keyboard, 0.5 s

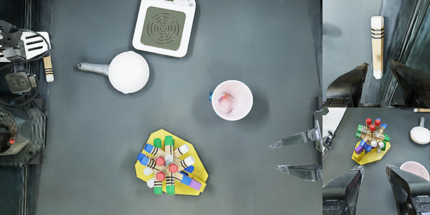R 193 604 -54, -84 53 -15, -17 0 99, 33. L -382 804 206, 1 100 0, -98 1 -19, 35. Camera 863, -5 100 7, 100 6 0

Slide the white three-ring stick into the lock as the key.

L> f23 s1
